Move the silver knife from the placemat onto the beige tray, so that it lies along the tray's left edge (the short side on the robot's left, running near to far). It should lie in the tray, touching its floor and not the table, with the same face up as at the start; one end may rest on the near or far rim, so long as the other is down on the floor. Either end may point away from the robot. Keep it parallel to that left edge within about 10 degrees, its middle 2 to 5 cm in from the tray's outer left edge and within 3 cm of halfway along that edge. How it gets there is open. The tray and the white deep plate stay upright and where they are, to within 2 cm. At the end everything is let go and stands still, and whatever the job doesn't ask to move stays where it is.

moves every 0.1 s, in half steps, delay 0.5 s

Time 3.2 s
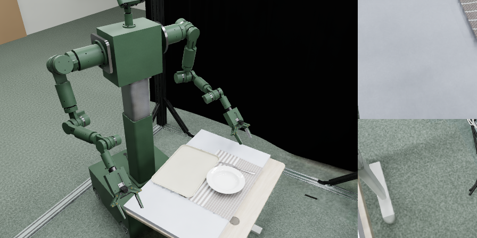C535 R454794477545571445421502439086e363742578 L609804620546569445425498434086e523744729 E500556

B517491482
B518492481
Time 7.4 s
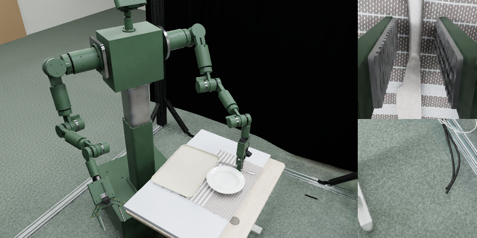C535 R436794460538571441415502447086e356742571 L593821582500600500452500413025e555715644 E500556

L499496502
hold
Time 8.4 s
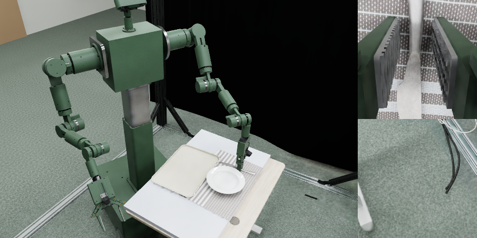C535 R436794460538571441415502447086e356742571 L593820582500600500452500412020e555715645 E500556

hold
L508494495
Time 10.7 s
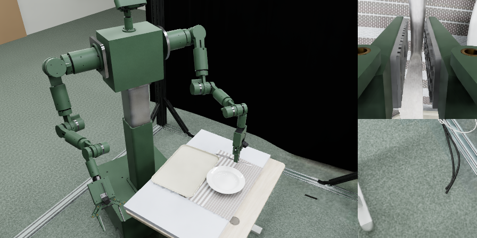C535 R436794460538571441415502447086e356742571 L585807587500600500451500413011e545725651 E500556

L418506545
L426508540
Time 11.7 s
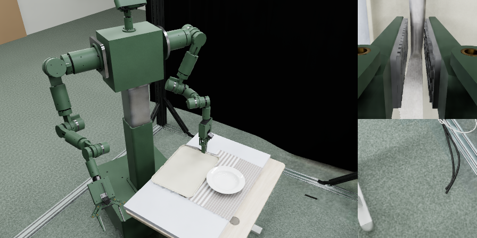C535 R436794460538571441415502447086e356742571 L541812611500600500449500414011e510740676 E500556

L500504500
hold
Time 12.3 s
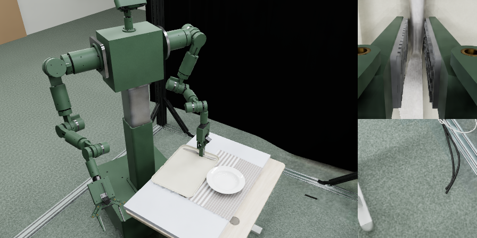C535 R436794460538571441415502447086e356742571 L539819612500600500449500414011e510741680 E500556

L500500500500500500513
L500500500500500500505
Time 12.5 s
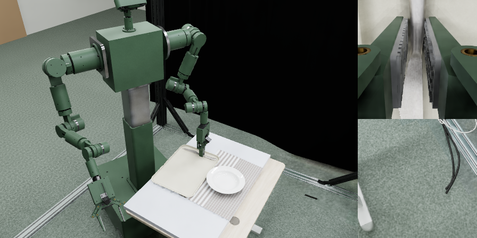C535 R436794460538571441415502447086e356742571 L539819612500600500449500414011e510741680 E500556

hold
hold
hold
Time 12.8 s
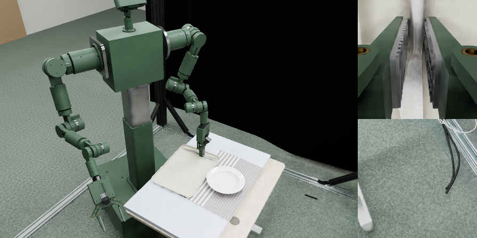C535 R436794460538571441415502447086e356742571 L539819612500600500449500414015e510741680 E500556

L500490500
L500478500
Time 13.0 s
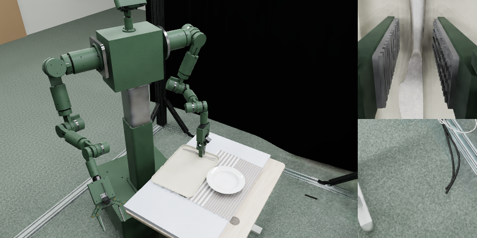C535 R436794460538571441415502447086e356742571 L539819612500600500449500414023e510741680 E500556

L503452502500500500517
L506430506500500500517
L511428512498500499536
L517430521498500499526
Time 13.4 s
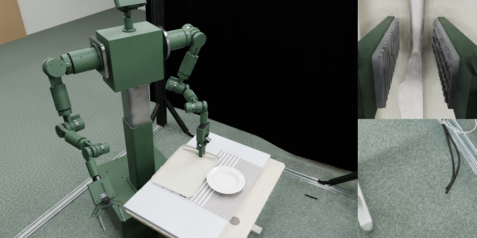C535 R436794460538571441415502447086e356742571 L539819612500600500449500414023e510741680 E500556

L512454518500500500519e517504499
L510474511500500500506e518504502
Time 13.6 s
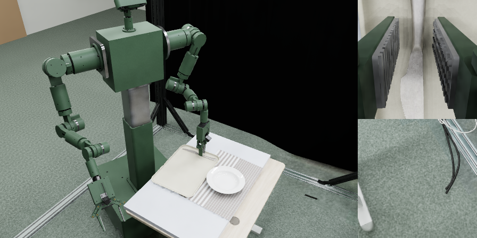C535 R436794460538571441415502447086e356742571 L539815613500600501449500414025e510741679 E500556

L508488505
hold
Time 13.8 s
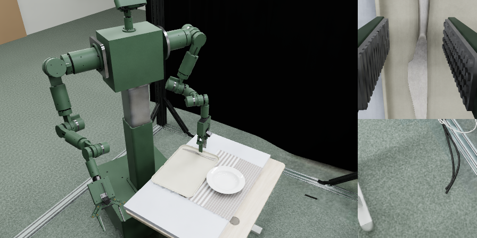C535 R436794460538571441415502447086e356742571 L540807614500600501449500414041e510741678 E500556

hold
hold
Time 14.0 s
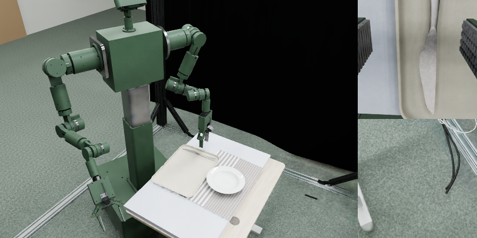C535 R436794460538571441415502447086e356742571 L542801616500600501449500414060e511741677 E500556

hold
hold
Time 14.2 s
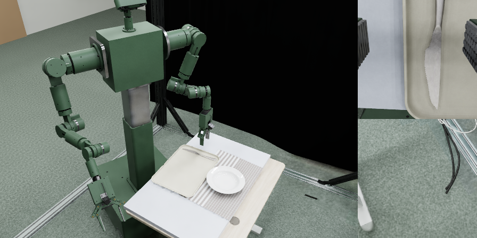C535 R436794460538571441415502447086e356742571 L543798617500600501449500414063e512741678 E500556

hold
hold
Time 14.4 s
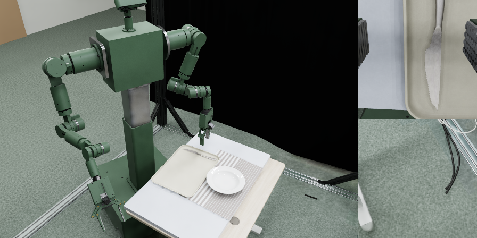C535 R436794460538571441415502447086e356742571 L543798617500600500449500414063e512741677 E500556

hold
hold
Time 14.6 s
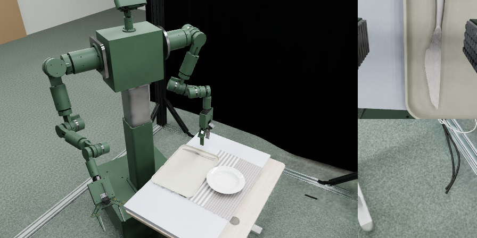C535 R436794460538571441415502447086e356742571 L543798617500600500449500414063e512741677 E500556

hold
hold
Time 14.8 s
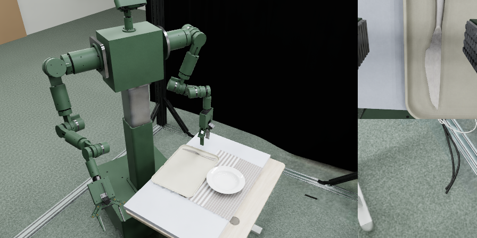C535 R436794460538571441415502447086e356742571 L543798617500600500449500414063e512741677 E500556

hold
hold
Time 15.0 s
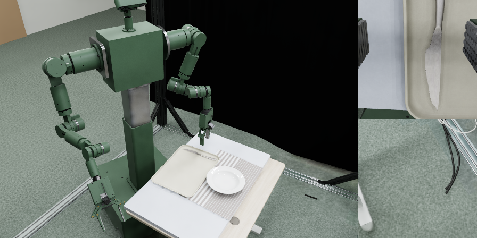C535 R436794460538571441415502447086e356742571 L543798617500600500449500414063e512741677 E500556

done
